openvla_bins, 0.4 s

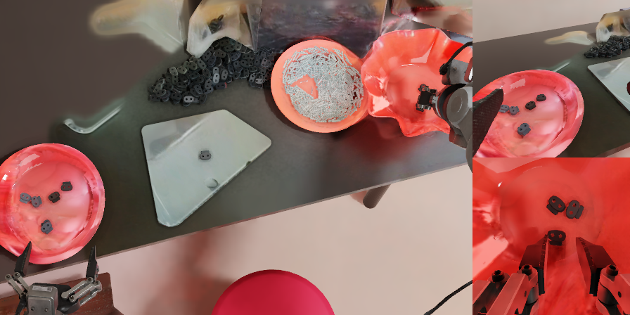R 366 -104 1431, 0 -9 100, 97 26 2, 29. L -285 140 1248, 7 -82 56, 100 7 -3, 100. Camera 1376, 0 -31 -95

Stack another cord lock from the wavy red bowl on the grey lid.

123 131 151 114 148 141 74 128 128 128 128 128 128 255
